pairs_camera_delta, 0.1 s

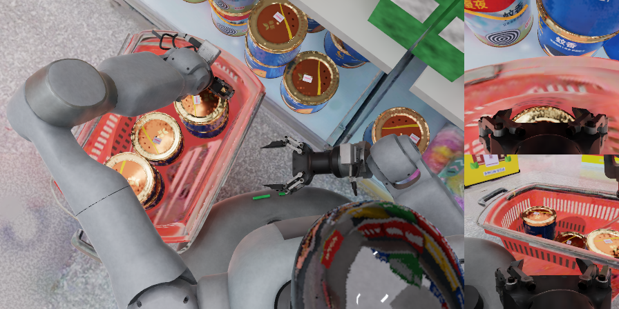R 71 28 1175, -86 7 51, 2 -99 16, 85. L -43 -193 1335, 19 -8 98, 79 60 -10, 96. Camera 1327, 0 -16 -99

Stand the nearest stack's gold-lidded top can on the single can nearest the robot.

R: position x=-4 y=-2 z=+3 rotation rx=-0.1 ry=+0.2 rz=-0.1 grip=+1 | L: position x=-5 y=+4 z=+5 rotation rx=-0.5 ry=-0.3 rz=+0.5
